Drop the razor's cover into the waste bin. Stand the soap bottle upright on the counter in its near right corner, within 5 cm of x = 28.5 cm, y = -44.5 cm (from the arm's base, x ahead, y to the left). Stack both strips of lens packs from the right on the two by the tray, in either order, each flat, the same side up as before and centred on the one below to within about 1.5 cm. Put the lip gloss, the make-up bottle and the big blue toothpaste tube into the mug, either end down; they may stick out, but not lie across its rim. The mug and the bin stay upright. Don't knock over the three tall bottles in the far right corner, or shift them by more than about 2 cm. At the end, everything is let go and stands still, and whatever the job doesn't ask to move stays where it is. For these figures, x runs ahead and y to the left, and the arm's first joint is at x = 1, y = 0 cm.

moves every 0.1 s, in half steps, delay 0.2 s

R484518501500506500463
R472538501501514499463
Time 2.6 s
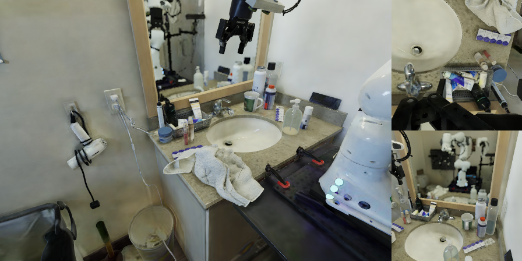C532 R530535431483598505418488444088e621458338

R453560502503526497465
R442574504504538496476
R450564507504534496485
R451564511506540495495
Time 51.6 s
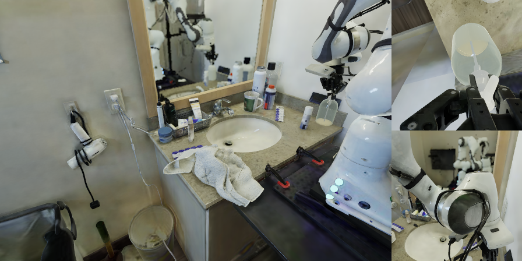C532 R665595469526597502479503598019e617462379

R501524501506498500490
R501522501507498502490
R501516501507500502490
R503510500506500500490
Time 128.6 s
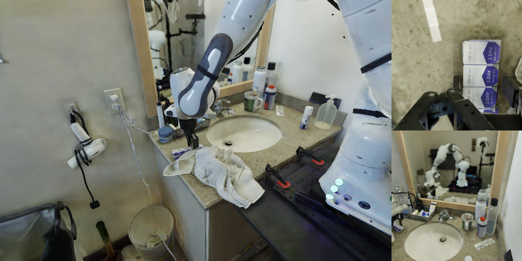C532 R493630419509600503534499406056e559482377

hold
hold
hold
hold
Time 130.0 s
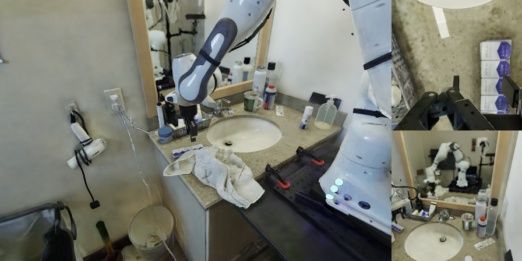C532 R492618429503600505530504405056e565477377

R512484570500510506500
R503482575501510507500
R499478589502512511500
R498482579501510510500
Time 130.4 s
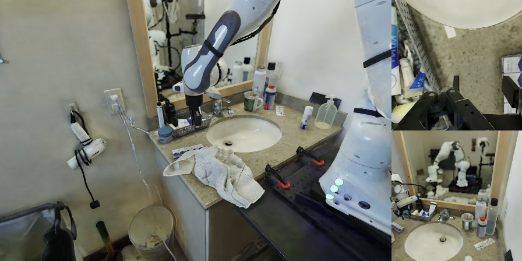C532 R496614440500600505523505403056e569476380

R501482585502510511500
R499482589504510510500
R499480598502512511500
R497486583502508509500
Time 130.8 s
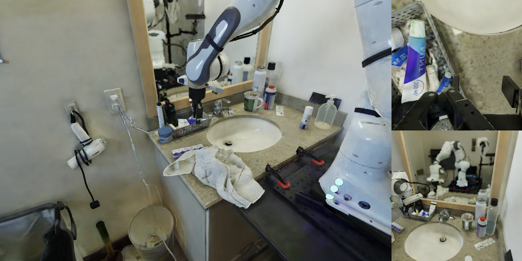C532 R498610451495600506517506402056e571476383

R497492583502508509500
R494500578502508509500
R491506575501508507500
R490510570501508507500
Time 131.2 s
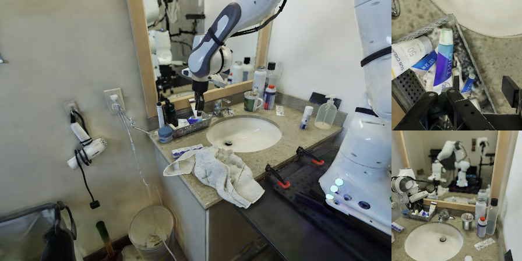C532 R500605462490599508512509401056e573476385

R489512563501506507500
R487514546
R484524536
R480530529
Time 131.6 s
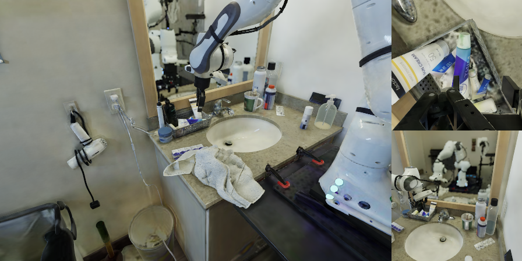C532 R501604470487599509507510401056e573477388

R479534527
R480536529
R481538530
R483536529501502501500
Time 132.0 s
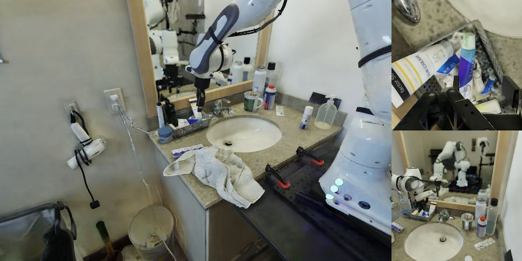C532 R501605471487599509507510401056e573478389

R483532529
R484526525
R483522523
R485518522
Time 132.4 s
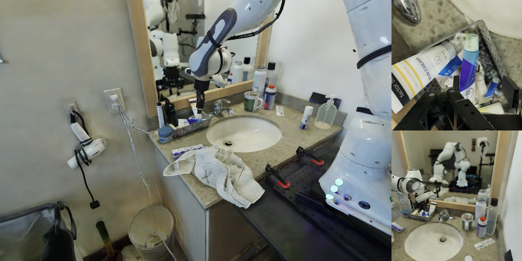C532 R500608473487599509507510401056e571480391

R486516520
R486516520
R488516519
R488516519
R488518519
R488518519
R488518519
R488518519
R488516519
R489516518
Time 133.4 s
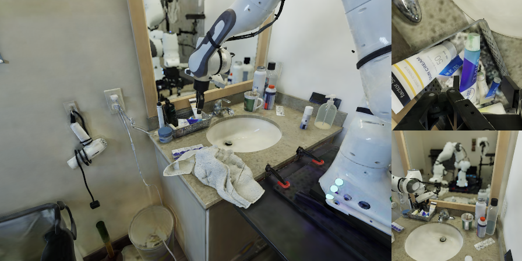C532 R500608473487599509507510401056e571481391

R491512514
R492508509
R494504505
R494502505
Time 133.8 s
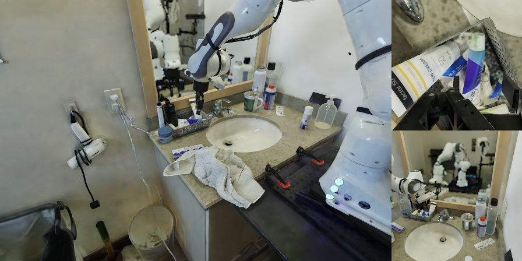C532 R499610475487599509506510401056e570482393

R496502504
R496502504
R496502504
R496502504
R496504504
R497504503
R497504503
hold
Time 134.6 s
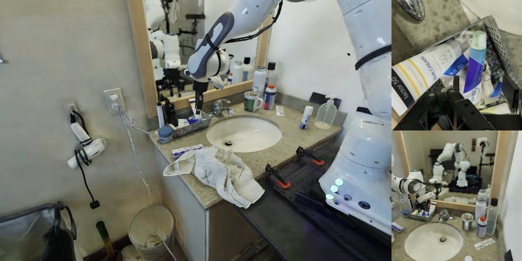C532 R499610475486599509506510401056e570482393

hold
hold
R499514501499500501489
R500526500496500501489
R501538501496500501492
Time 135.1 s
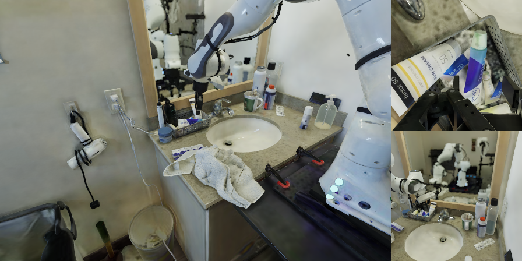C532 R498610475486599509506510401055e570483393

R500544503
R498546504497498500500
R494546503
R493542504
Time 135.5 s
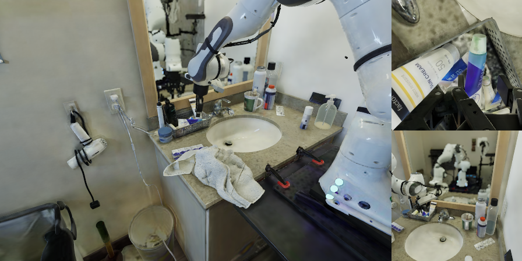C532 R499615475486599507505508400046e569485395

R491538505
R493528504
R494524505
R494520505
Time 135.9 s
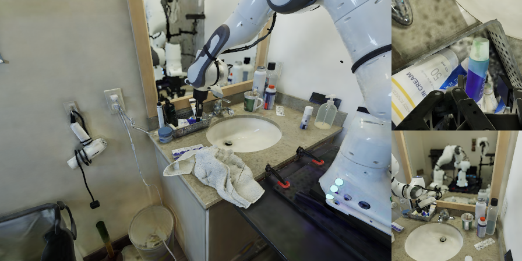C532 R498622475487599507505507400046e567489398

R496518504
R496518504
R494518503
R494520503
